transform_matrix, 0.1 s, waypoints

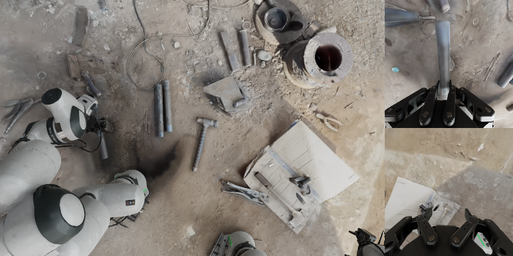R 277 -595 248, 0 0 -100, -97 -25 0, 89. L 160 557 112, -18 -17 -97, 68 -73 0, 28. Camera 303 144 1172, 8 3 -100, 49 -87 1
right matrix: 0.254 -0.967 0.000 0.277 -0.967 -0.254 0.003 -0.595 -0.002 -0.001 -1.000 0.248; gripper: 0.089
left matrix: 0.706 0.684 -0.185 0.160 0.662 -0.730 -0.171 0.557 -0.252 -0.002 -0.968 0.112; gripper: 0.028

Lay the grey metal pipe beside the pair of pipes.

right matrix: 0.255 -0.967 0.004 0.277 -0.967 -0.255 0.004 -0.594 -0.003 -0.005 -1.000 0.248
left matrix: 0.758 0.624 -0.191 0.236 0.603 -0.781 -0.162 0.504 -0.250 0.008 -0.968 0.112; gripper: 0.000
